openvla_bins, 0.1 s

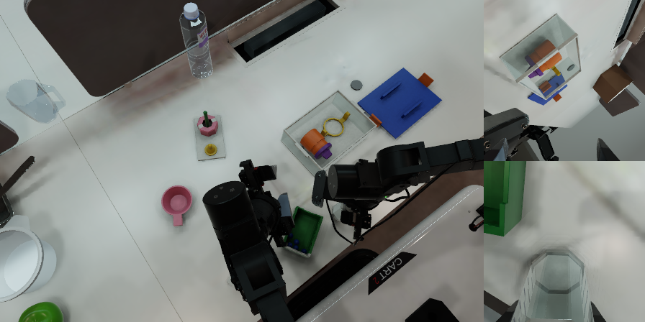R 244 105 731, -2 38 92, 23 -90 38, 46. L 69 41 607, 38 -45 81, -37 -88 -31, 59. Camera 772, 0 -37 -93

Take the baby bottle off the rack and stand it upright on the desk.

128 128 128 128 128 128 92 128 128 128 128 128 128 174
